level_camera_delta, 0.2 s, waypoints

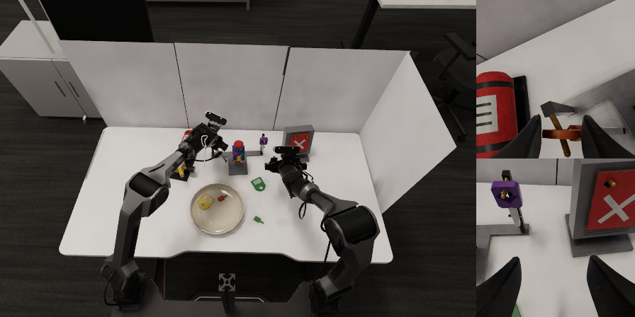R 173 866 577, -2 59 81, 100 1 2, 51. L -93 882 675, 2 84 55, 91 21 -37, 29. Camera 1028, 1 83 55, 100 -1 0

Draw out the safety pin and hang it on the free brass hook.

R500500500500500500499 L500500500500500500496
